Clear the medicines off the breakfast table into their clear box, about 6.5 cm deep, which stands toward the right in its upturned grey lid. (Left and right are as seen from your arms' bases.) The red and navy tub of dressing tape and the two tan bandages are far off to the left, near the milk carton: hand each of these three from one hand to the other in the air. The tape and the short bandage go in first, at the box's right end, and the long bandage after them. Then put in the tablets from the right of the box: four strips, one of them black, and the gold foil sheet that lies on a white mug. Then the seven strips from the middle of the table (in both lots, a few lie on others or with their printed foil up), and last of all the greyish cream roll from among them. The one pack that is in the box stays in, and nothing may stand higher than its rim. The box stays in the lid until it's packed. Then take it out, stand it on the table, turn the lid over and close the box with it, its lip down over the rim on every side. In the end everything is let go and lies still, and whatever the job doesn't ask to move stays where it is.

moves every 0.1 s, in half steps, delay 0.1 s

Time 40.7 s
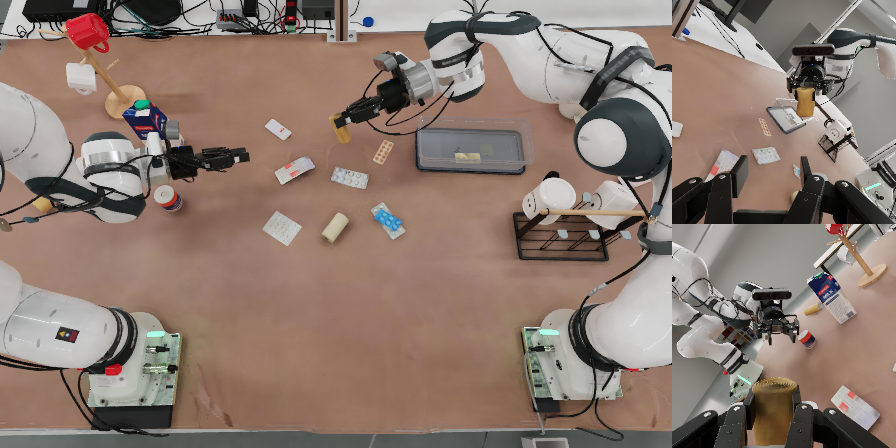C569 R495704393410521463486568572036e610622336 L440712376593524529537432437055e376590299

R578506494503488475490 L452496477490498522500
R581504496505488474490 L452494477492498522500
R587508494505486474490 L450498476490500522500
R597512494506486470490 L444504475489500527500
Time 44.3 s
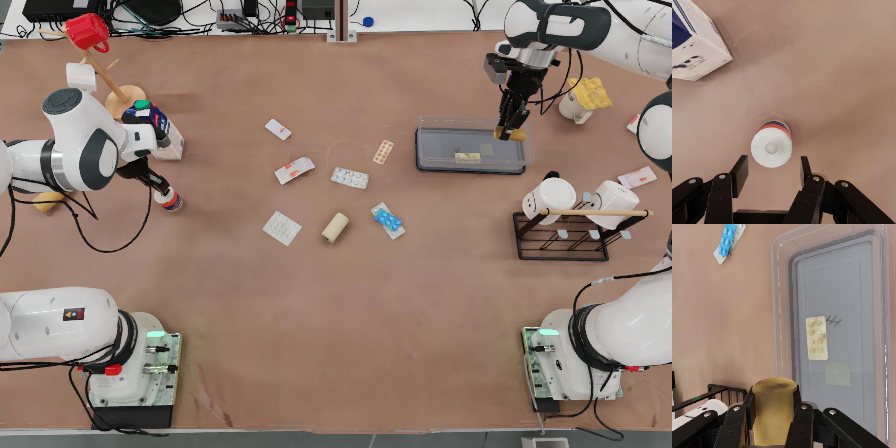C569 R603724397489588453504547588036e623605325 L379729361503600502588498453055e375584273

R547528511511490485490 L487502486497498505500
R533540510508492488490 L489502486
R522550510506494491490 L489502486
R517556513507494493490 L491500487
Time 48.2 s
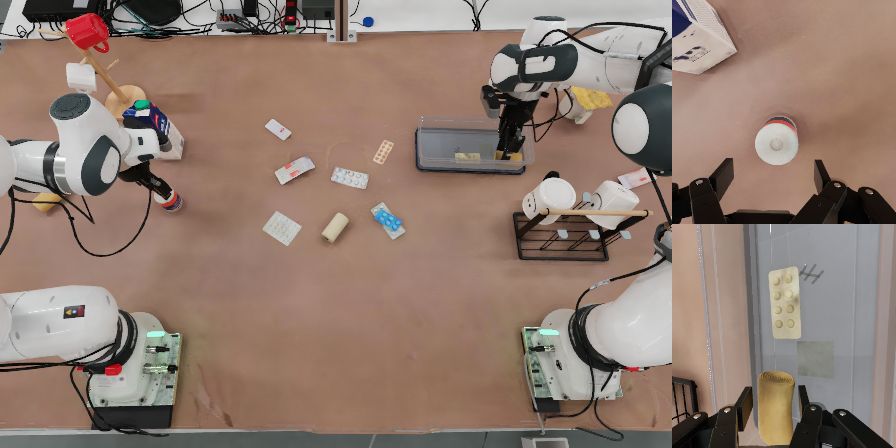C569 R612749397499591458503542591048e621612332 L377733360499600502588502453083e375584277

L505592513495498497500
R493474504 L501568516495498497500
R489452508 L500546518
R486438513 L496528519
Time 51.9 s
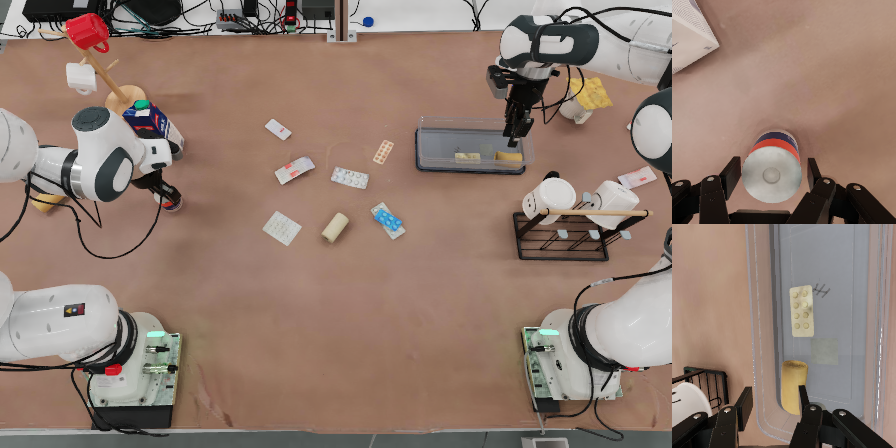C569 R611733398498590457504543590048e622606327 L378746362500600500588500453062e371588293

L500500500500500500460
L500502500500500500460
L500502500500500500460
hold
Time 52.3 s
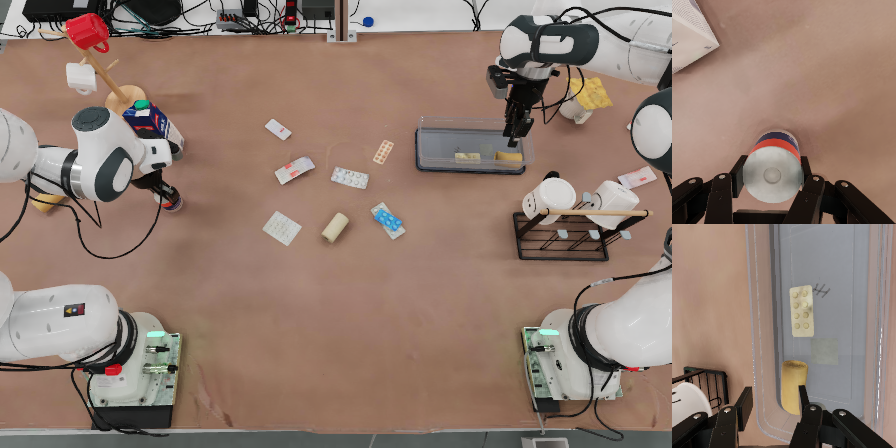C569 R611733398498590457504543590048e622606327 L378746362500600500588500453055e371588293

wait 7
R471492498503500504534 L500482502
R442484496506502507534 L500462502
R414478491506502511533 L500444502
R426478489506504509520 L502446502
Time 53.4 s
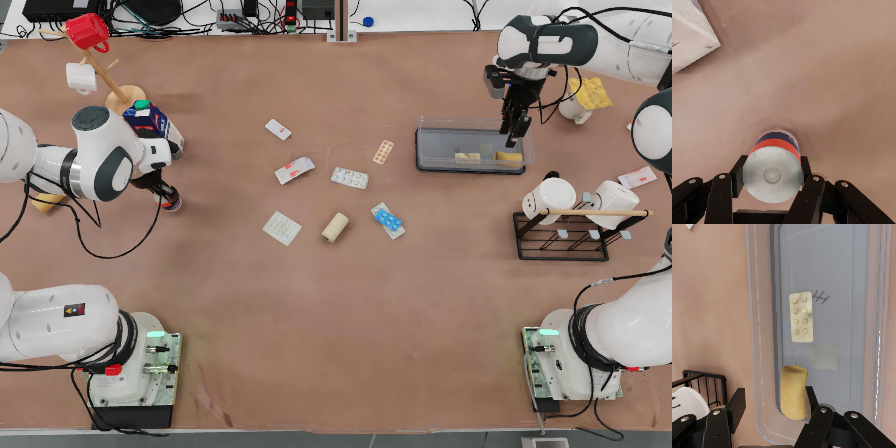C569 R609732399498591458503542591061e622606326 L378745362500600500588500453055e372587293

R420476486504504511508 L509438504501500496490
R414476487505506513500 L515436503498500492490
R401474486506506517500 L521432502498500490490
R420480488505506513500 L517446505498502492490
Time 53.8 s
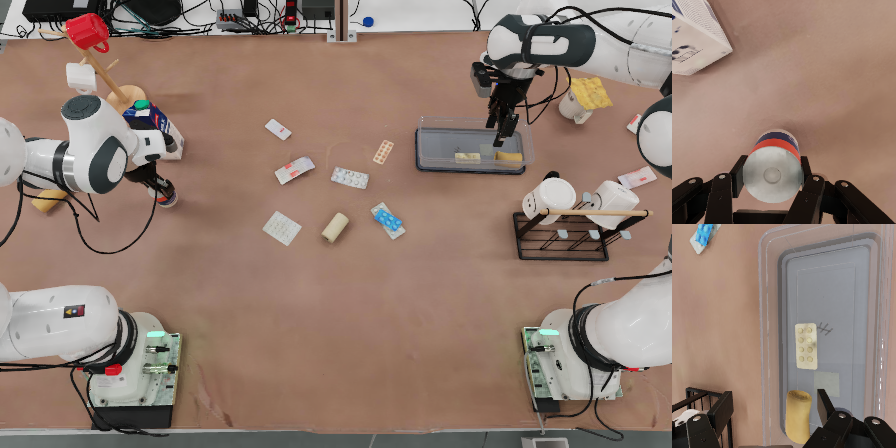C569 R596729398495592462501539592082e621604323 L378737362500600499589500455055e373585284

R418480486505506513500 L529446510500500488490
R414478487505508515500 L540446516496496482490
R403476485506508517500 L551444520496496478490
R422480487505506513500 L541454520496498482490
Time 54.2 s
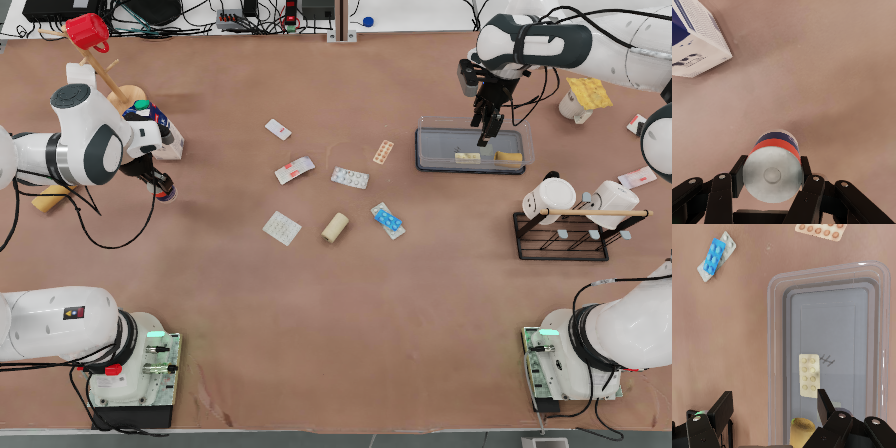C569 R585726397490593465501535593082e620602321 L381730362504600498590496457055e375584277

R420478486505506513500 L546458523498496480490
R414476487505506513500 L552464524495494476490
R401474486505506515500 L560464524494494473490
R420478488503506514500 L548470523496496478490
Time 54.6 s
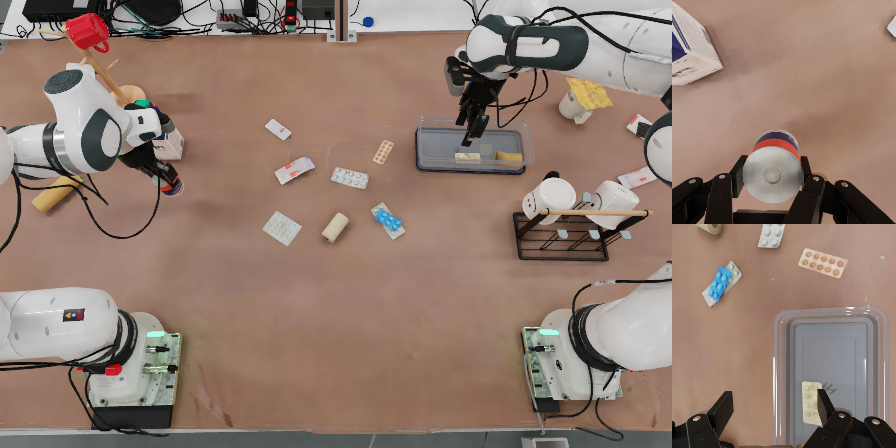C569 R574723395485594468500532595082e618600318 L387725364511599496591488461055e375584274

R418478488503506514500 L550470526497496476490
R414476489505506515500 L555470528497494474490
R403474487506508517500 L561466530496494472490
R422478487503506514500 L550474526497496476490
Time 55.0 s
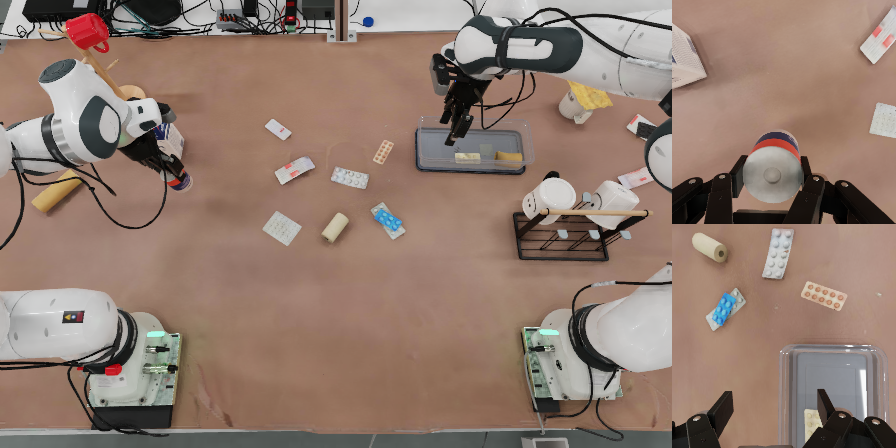C569 R562720394480594471500529596082e617599316 L393721366520598495592479466055e375584274

R420478486503506514500 L553472528497496476490
R416476487503506514500 L557472531495494475490
R403474487505506515500 L564470534494492471490
R422478489503506514500 L552478532497496476490
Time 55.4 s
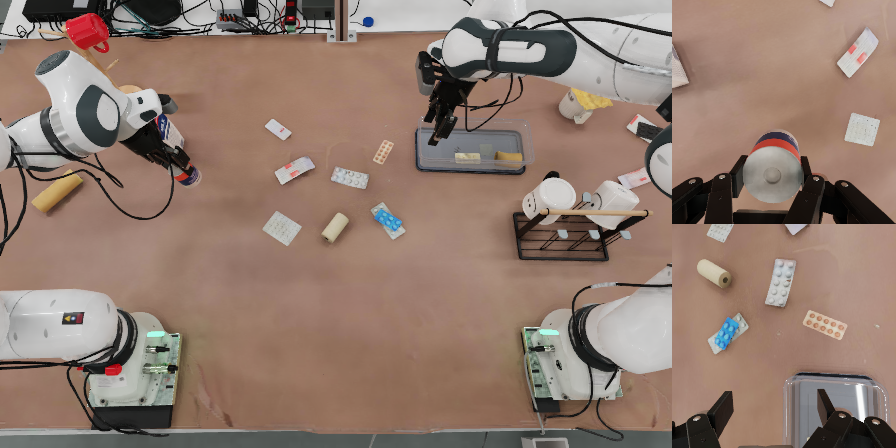C569 R551717393476594475499526597082e615599314 L400717367529595494591470470055e375584274

R418476488503506514500 L552480534497496474490
R414474489503506514500 L556480535496494472490
R402472490503506516500 L565478538494492471490
R419476492501506514500 L553484538495496476490
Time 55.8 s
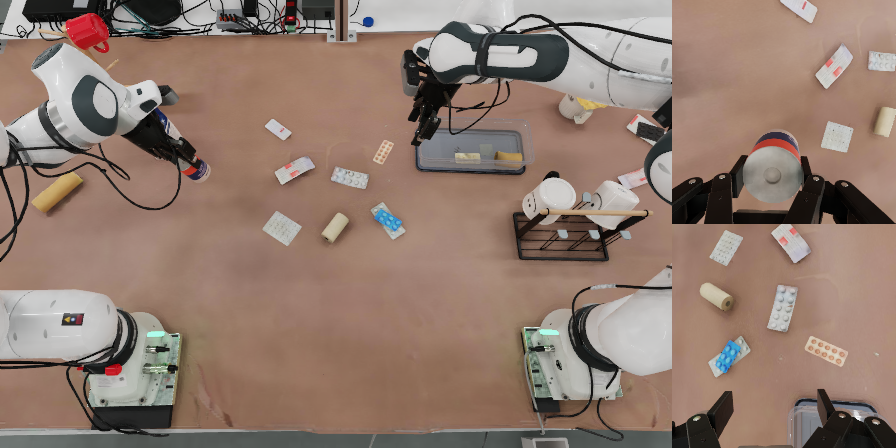C569 R540714391471593478499523597082e614598313 L406712369538592494589461475055e375584274

R415476493501506514500 L555484540495496475490
R411474496503506516500 L560484543494494473490
R398470499504506518500 L564482544494492469490
R416474497501504514500 L551488541497494474490
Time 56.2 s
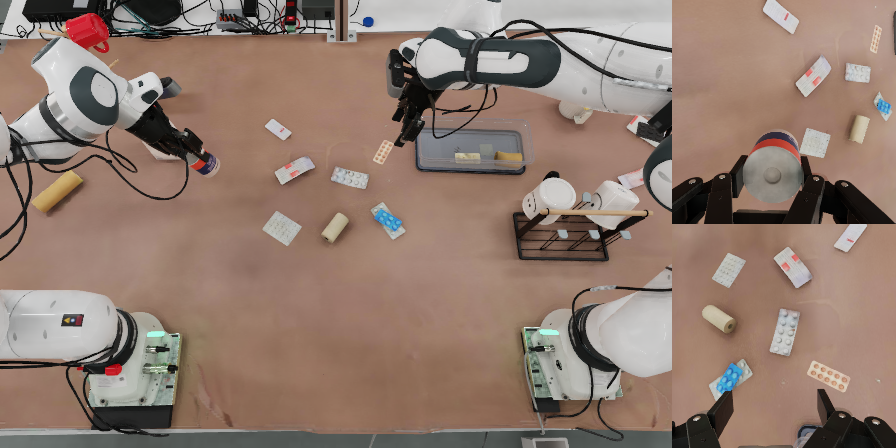C569 R529711390466592482500519598082e612598312 L413709371547588493586453480055e375584276

R412474498501504514500 L554486542497494474490
R406474499501506514500 L558482543496492472490
R394472499503506516500 L565478546496492470490
R410480500501504514500 L552484542497494476490
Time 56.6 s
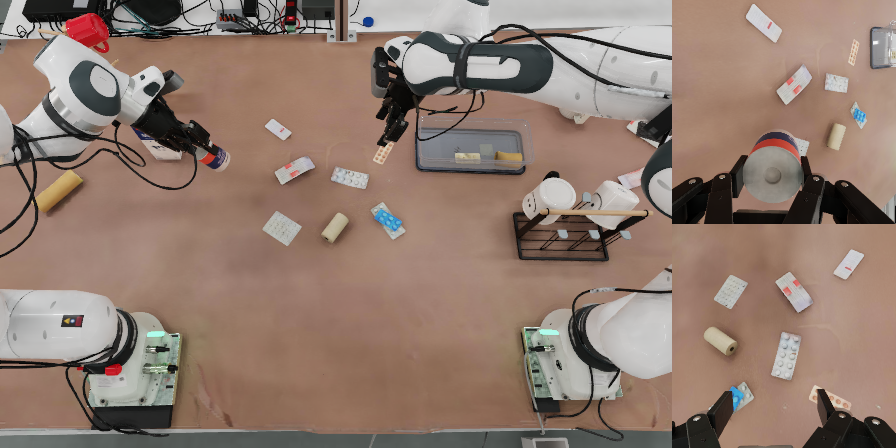C569 R519708388462591485500516599082e610598310 L420705373555583493582444485055e375584278

R406482501501504514500 L554484544497494476490
R401484504499504516500 L558482545496492472490
R391482504500506518500 L565478548496492470490
R407490507499504515500 L552486542499494476490
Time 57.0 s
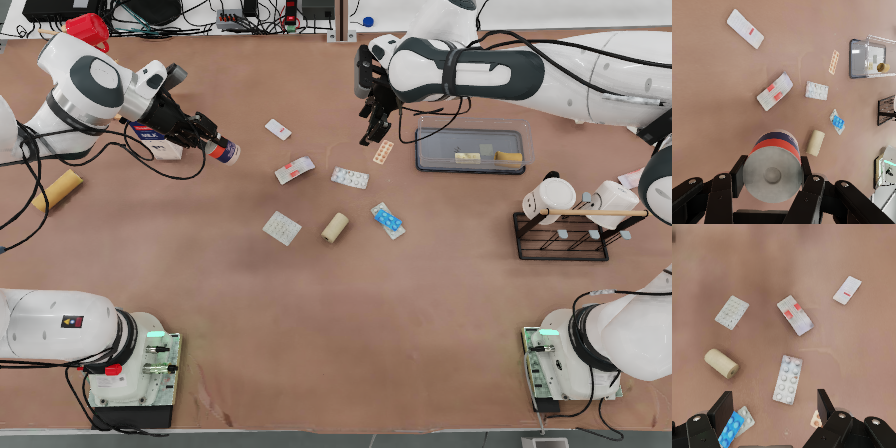C569 R508703386458590489500512599082e608598309 L426702375563578493577437490055e375584279

R403490506499504515500 L552484544499494474490
R397488505499504515500 L556482546498492472490
R387484505501506516500 L563478548498490470490
R405488505499504515500 L550484545499492476490
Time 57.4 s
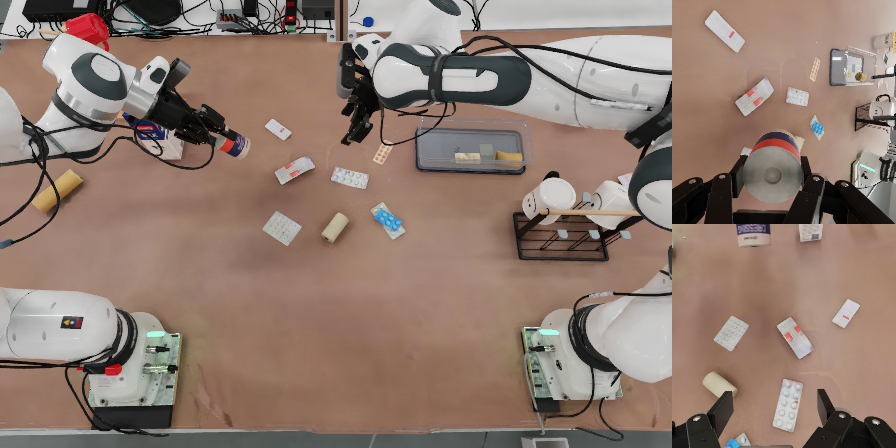C569 R497700385453588492501509600082e605600310 L433698377570571494571430495055e375585281

R403490504499504515500 L535494540500496482490
R399488504499504515500 L524500536502498487490
R389484504501504516500 L517502533502500489490
R405490505498504513500 L515502534502500489490
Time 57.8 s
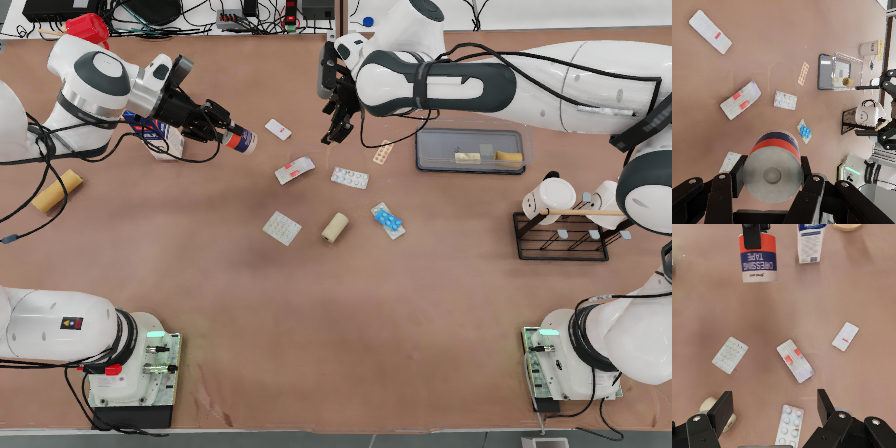C569 R487698384450586495501507600082e602602310 L437697378574567495567426498055e375585283

R403492504500504512500 L515502532502500489490
R399492504501504514500 L510504529502500491490
R391488506503504514500 L506506521
R409496506500502512500 L500504512
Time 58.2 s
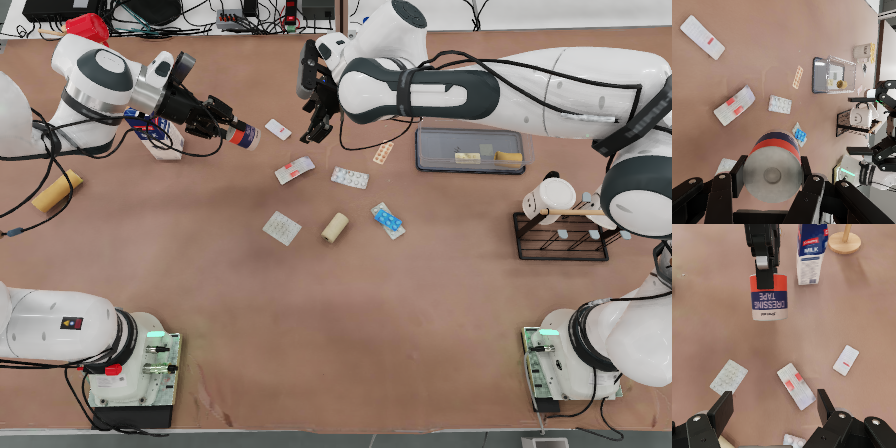C569 R474694383444583498503504600082e598605311 L439697381576565496565424497055e375586286

R407496505502502510500 L497500505
R402496508502504510500 L496496499
R391494508504504511500 L497494495
R412500508502502510500 L499494494
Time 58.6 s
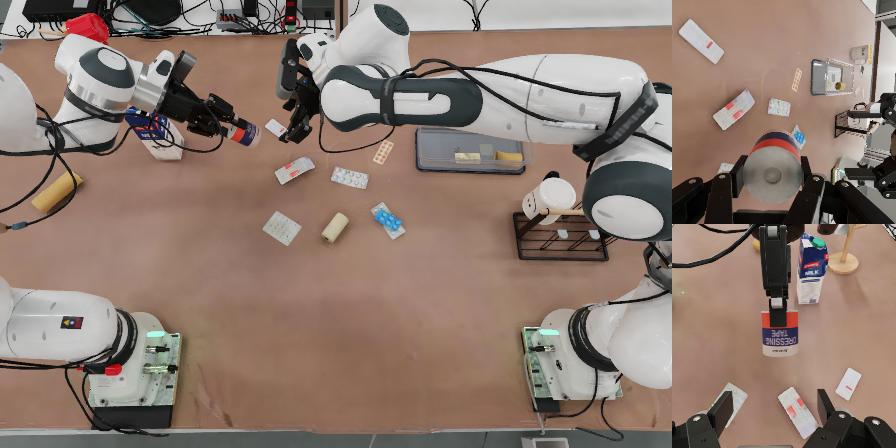C569 R462690382440580501504502600082e593608312 L438698383577564495564423497055e375586289

R412518510502502508500 L501496494
R417534513 L501496494
R426536515501502504500 L501496494
R432546516 L501496494
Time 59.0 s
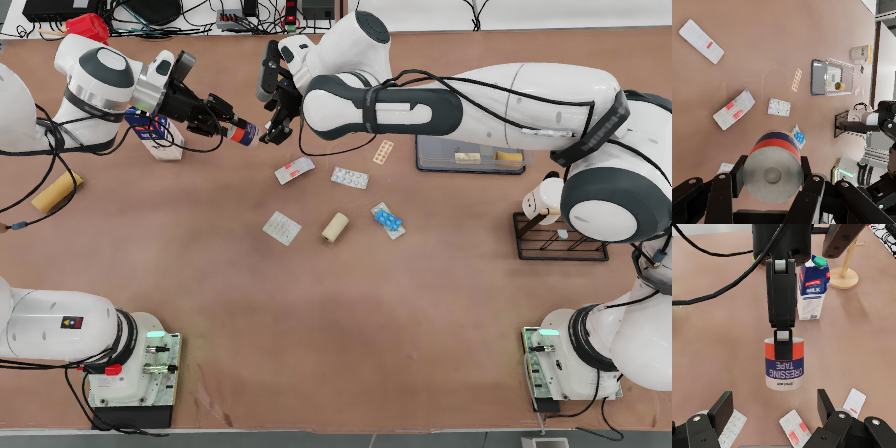C569 R452690381437577502504501600082e588613313 L438698383577564495564423497055e375586289

R440550516 L501496494
R448550517 L501496494
R460540516 L499496494
R464536515 L497498495
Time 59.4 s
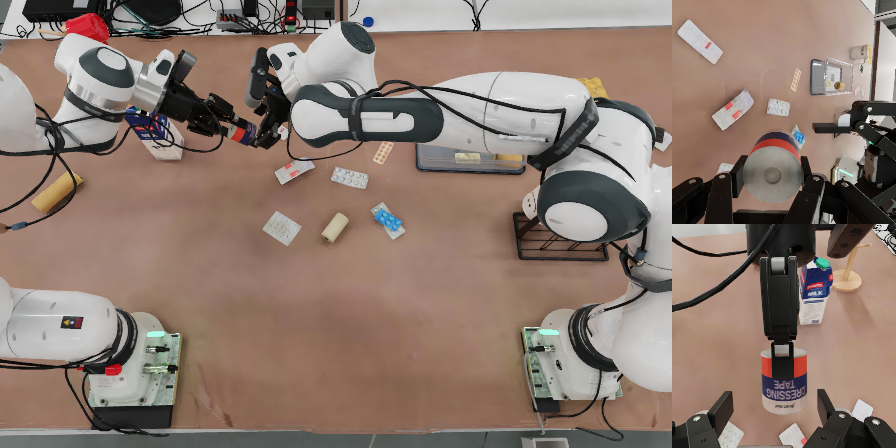C569 R446694381436576502505501600082e584618315 L439697383577564495564423497055e375586288

R468532515 L497500495
R470532512 L497502495
R469532510 L498502498
R469534510
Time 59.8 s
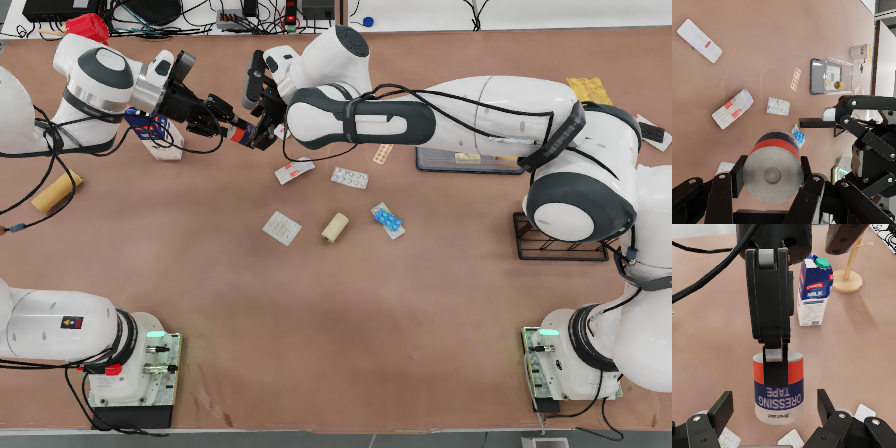C569 R444697382435576502505501600082e582622316 L439697382577564496564423496055e375586287

R469536510
R471534510
R475530509
R479526508
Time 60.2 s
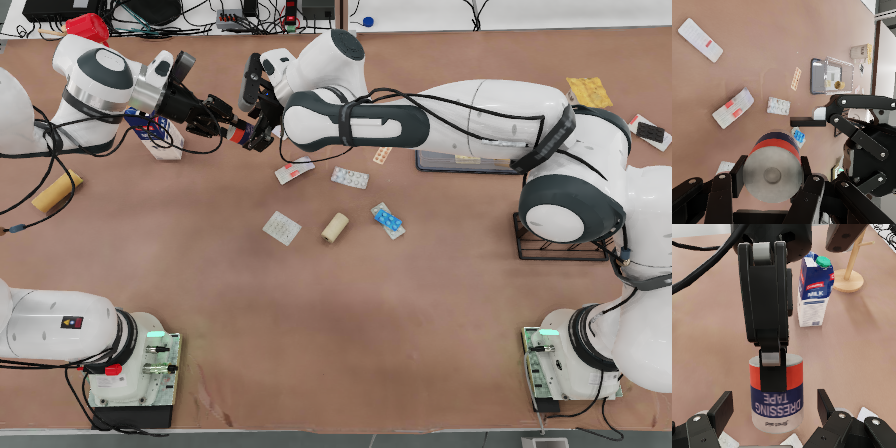C569 R442699382435576502505501600082e581624316 L438697382577564496564423497055e375586287

R483522508
R485520507
R487516505
R489508504
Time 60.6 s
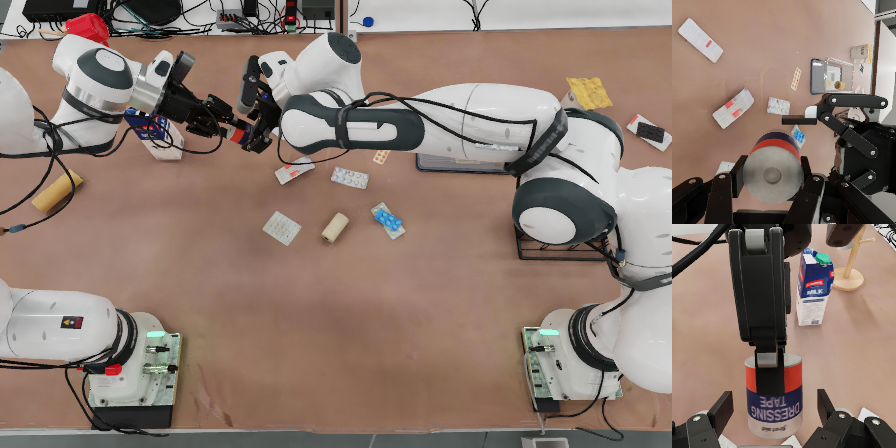C569 R441701382436576503505501600082e579626316 L438697382577564496564423497055e375586287

R493500504
R498496502
R502494502
R504496501
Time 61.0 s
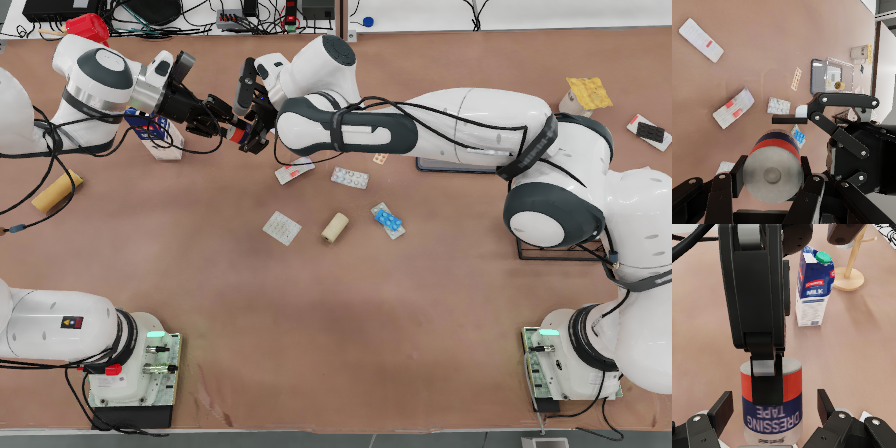C569 R439702383436576503505500600082e577629316 L438697382577564496564423497055e375586287

R504498499
R505500497
R505500497
R505500497
R505500497
R505500497
R505500497
R505500497
R505500497
R504500497
R504500497
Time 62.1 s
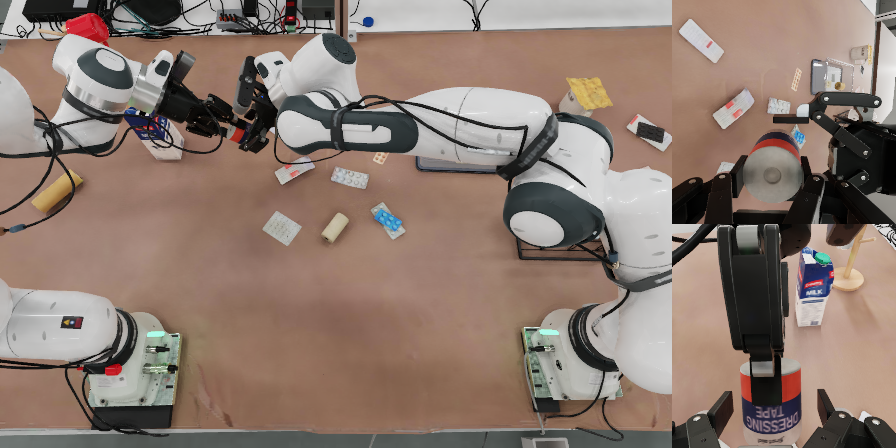C569 R439702383436577503505500600082e577629316 L438697382577564496564423497055e375586287

R504498497
R502498498
R502496498
hold
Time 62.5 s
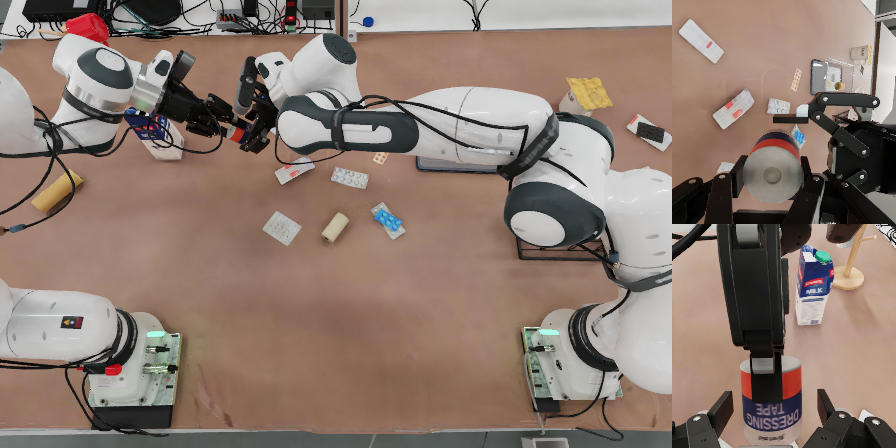C569 R439702383436577503505501600082e578628316 L438697382577564496564423497055e375586287

R500498498500500500460
R500500500500500500460
R498502500500500500460
R498502500500500500460
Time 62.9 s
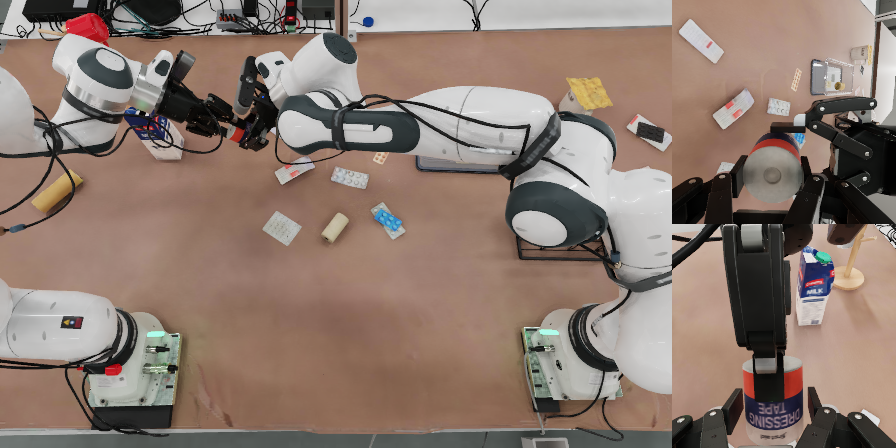C569 R440701383436577503505501600065e578628316 L438697382577564496564423497055e375586287

R498502500500500500460
R498502500500500500460
R498502500500500500460
hold
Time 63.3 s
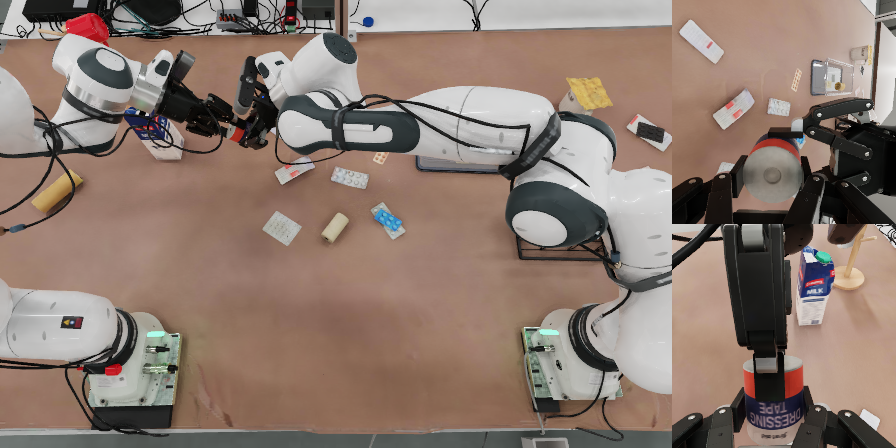C569 R440702383436577503505501600054e578628316 L438697383577564496564423497055e375586287

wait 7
L502502498500500500518
L502502498500500500518
L502502498500500500518
L500502498500500500515
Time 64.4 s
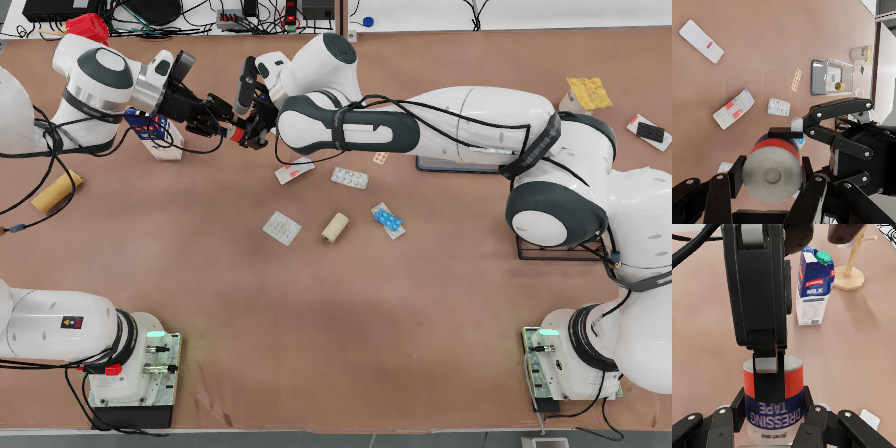C569 R440702383436577503505501600054e578628316 L438697382577564496564423497065e375586287

hold
R498496502
R499494504
R499494504
R499494504
R498494502
R498494502
R498496502
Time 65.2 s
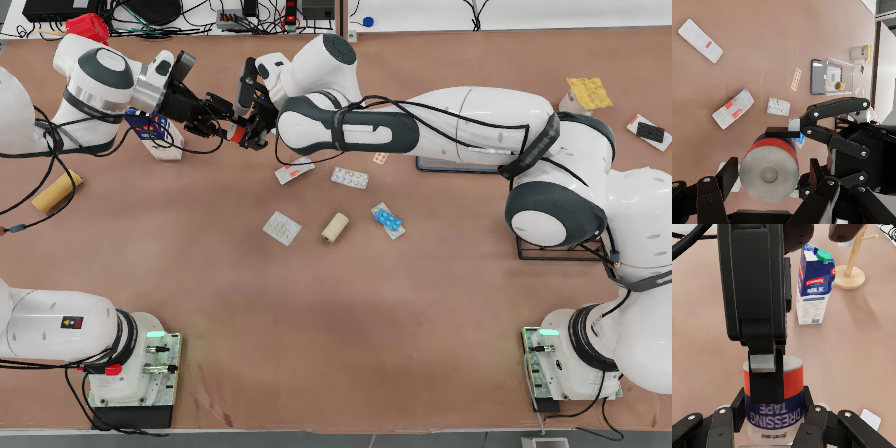C569 R440702383436577503505501600054e578628316 L439697382577564496564423497073e375586287

hold
R525516501500502500490 L476482501
R551532500500504498490 L454464503
R575548499 L433444503
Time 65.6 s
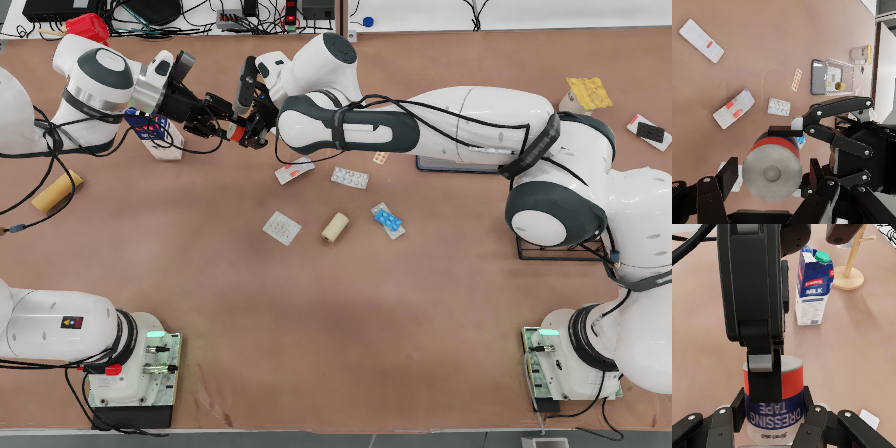C569 R440702383436577503505501600054e578628316 L438697382577564496564423497073e375586287

R570542492500504498490 L440444498
R585528489499508494490 L429442494501506506500
R596514489498512490490 L424446487502508508500
R608508490498518488490 L413446485502508510500
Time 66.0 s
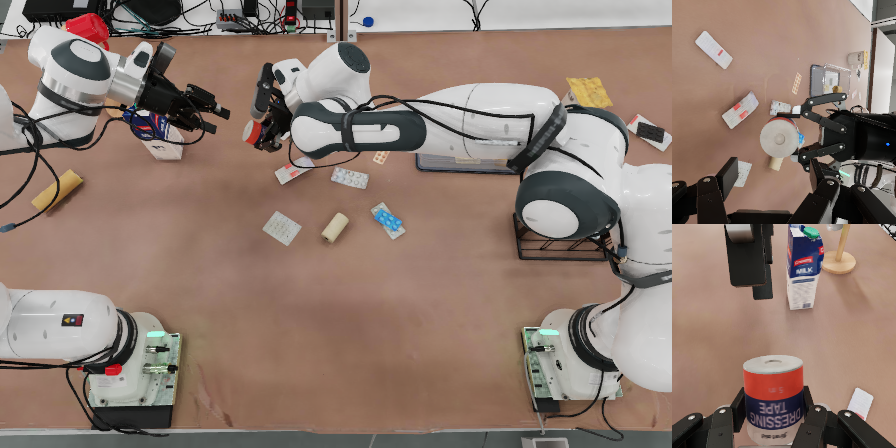C569 R448709386438578505509501600054e581625318 L429692384577564497564423498073e373585285

R594502491498518490490 L430454488502508510500
R601502496498522488490 L423464485504510511500
R608504498496524489490 L419476482505512515500
R617506503495528487490 L408482480506516517500
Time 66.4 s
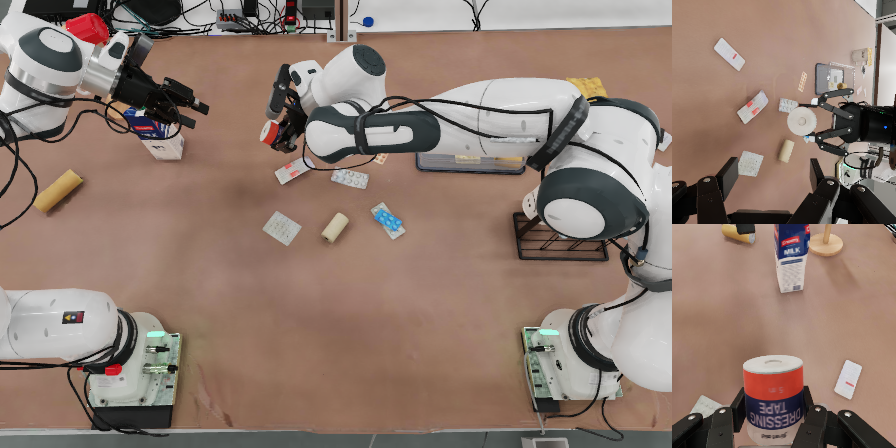C569 R459710386443581509517501599054e586617315 L418687384575567496566425495073e372585281

R598504500498524488490 L423482483505514515500
R600502500498524488490 L419486484507516515500
R602502499499526486490 L415492483508518517500
R613502501499528484490 L404496481510520518500
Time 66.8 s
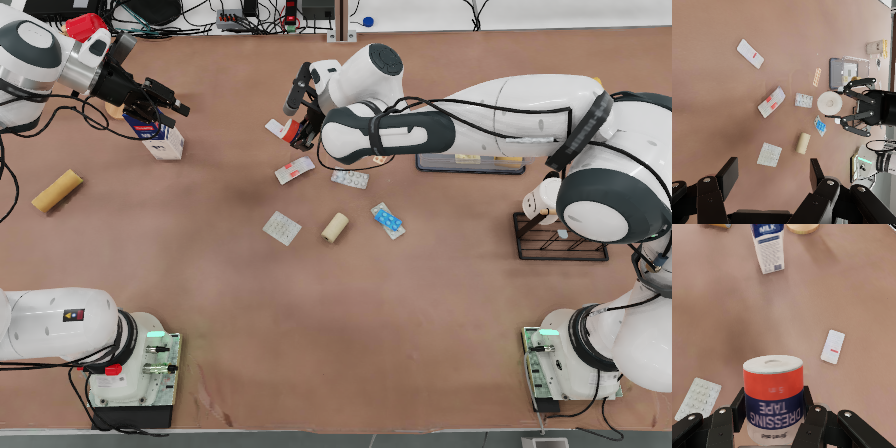C569 R471712388449585513528503596054e589611312 L407687383569572494571430491073e371584280

R596500501502524487490 L423492481507516515500
R598500500502524487490 L421498482507516515500
R604500501499524486490 L416504480508518517500
R615502505499528484490 L406512480508520519500
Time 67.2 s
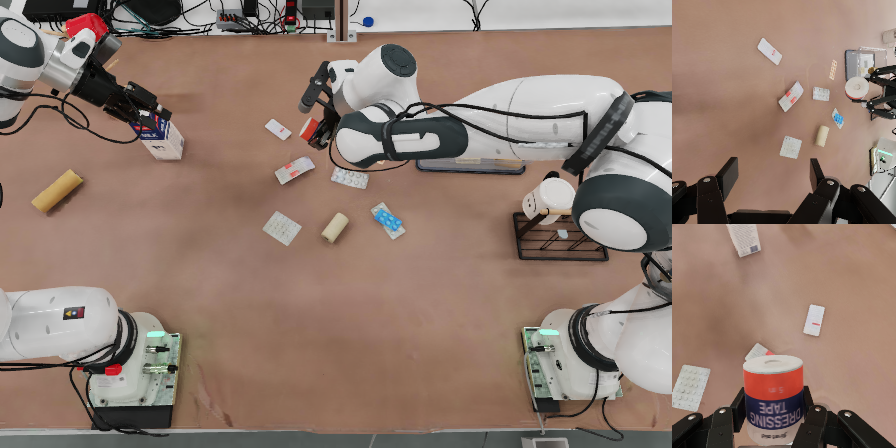C569 R483713390456588517539502592054e592607308 L396689382564577493575436485073e370584280

R597498503500522488490 L423506483507518515500
R598498500500522488490 L421512485507518515500
R602498498497522486490 L420520488508518517500
R612500499497526484490 L410530488508520519500
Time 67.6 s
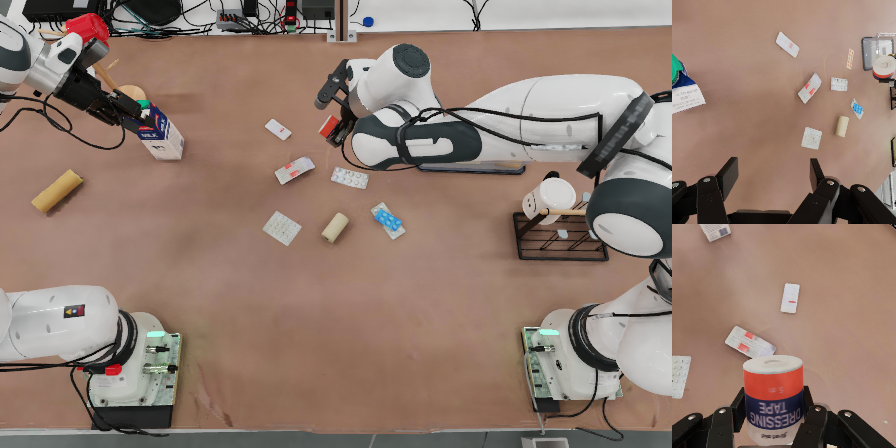C569 R494714392463590521549500587054e594603306 L386692381559581492578441479073e369584280

R595498495497520486490 L425526493506516517500
R597496496498522488490 L423534493506516517500
R601496496497524486490 L419542494506518517500
R612496497497526484490 L409548494508520519500
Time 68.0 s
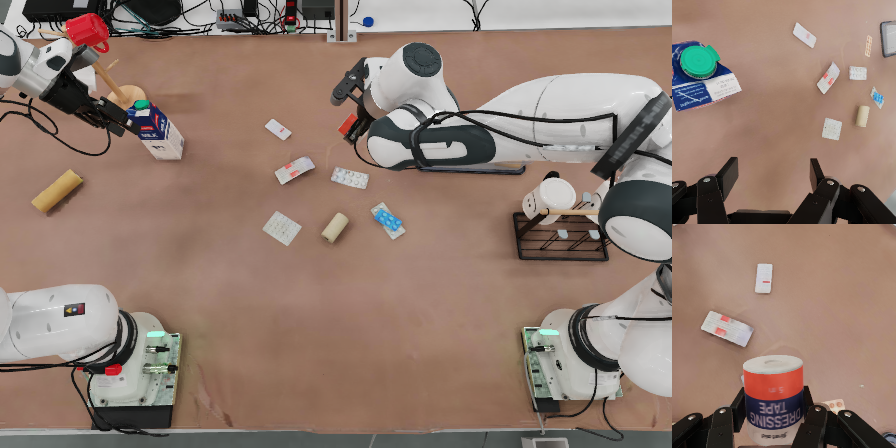C569 R506715394471593524558497581054e597601303 L376695380552585491581448473073e368585281

R593494493496520489490 L423540493505516515500
R594494493496522489490 L421540492506516517500
R599494494496524489490 L416542491506518519500
R609496496497526486490 L408546490508520521500
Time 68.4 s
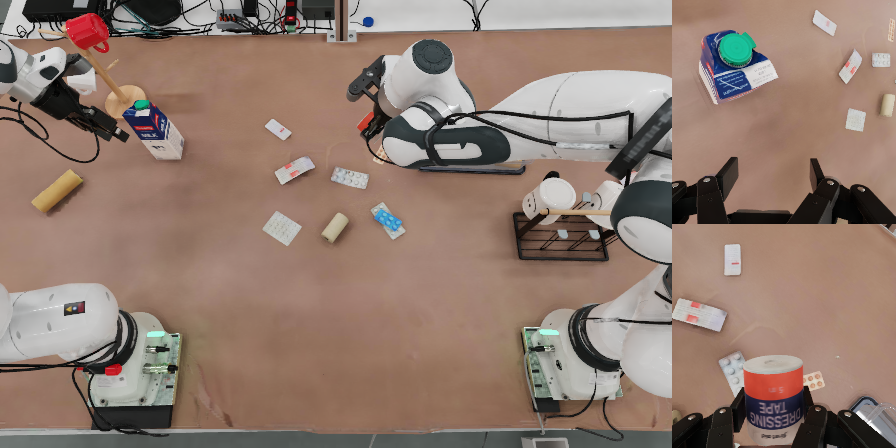C569 R519716396481595525568494573054e600598301 L364702379545589491583455466073e366585283

R590496492498520490490 L424536489505516515500
R592496491496520489490 L422538489505516515500
R596496490496522489490 L418540488506518517500
R605496495495526487490 L408546488506520521500
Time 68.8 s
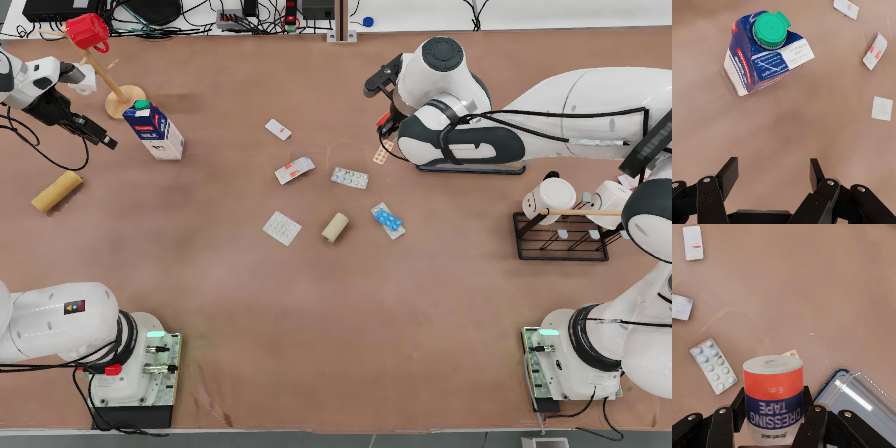C569 R532717398490596526575490565054e602596300 L354707379538592492584462460073e365586285

R586494493496520491490 L426538489506516517500
R588494492496522491490 L424538489503516516500
R590494492496522489490 L418540488504518518500
R603496493495526487490 L408544488506520519500
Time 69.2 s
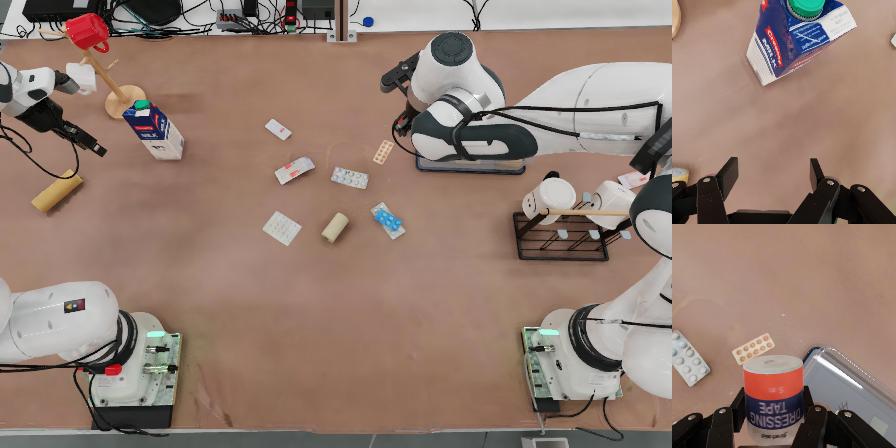C569 R544718400500597525581486557054e604595300 L344713378530595493584470455073e364586288

R582494491496520491490 L424536489505516515500
R584494493498520490490 L424538487503518516500
R590494492498522490490 L418540488504518518500
R601496494496526489490 L410544488506520519500
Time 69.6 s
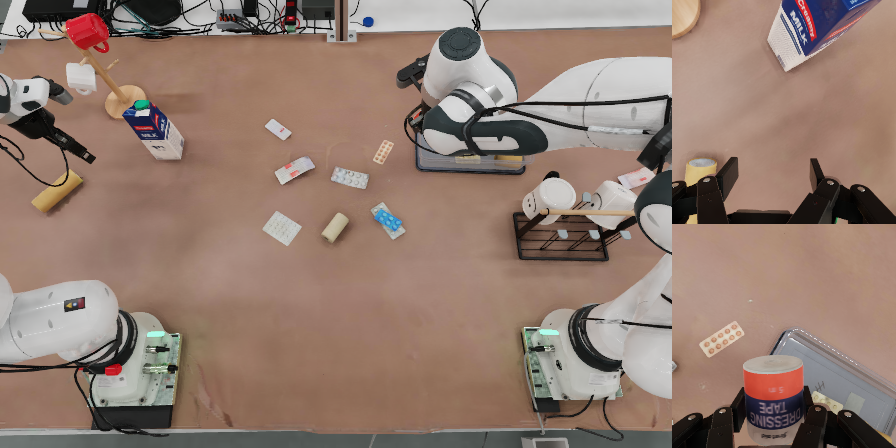C569 R556718402509597523586481547054e606595300 L333719377523597494583477450073e362587290

R582494489496520493490 L426536489503516516500
R584494491496520491490 L424538487503518516500
R588496492496522491490 L420538488504518518500
R601496496496526489490 L410542490506520519500
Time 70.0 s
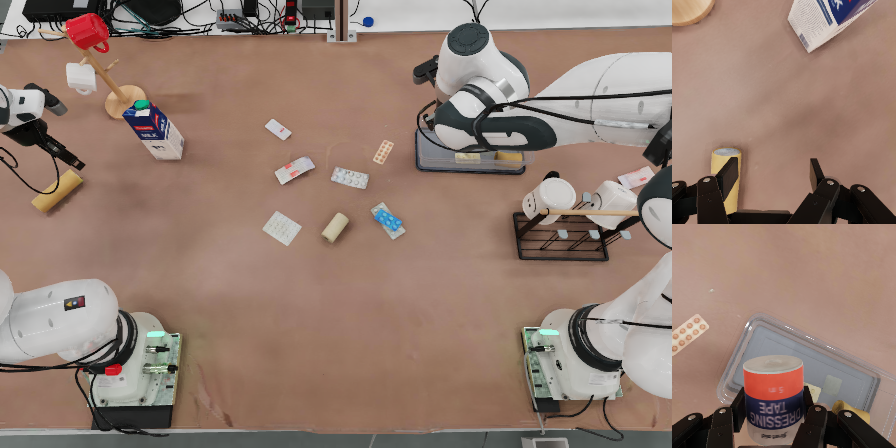C569 R568719403517596520589476538054e607594300 L323724376516599496582485445073e360589294

R583496495496520493490 L426534489503518516500
R585496497496522491490 L424538487503518516500
R589498496496522491490 L418540488504518518500
R598500498498526488490 L410544490504520522500
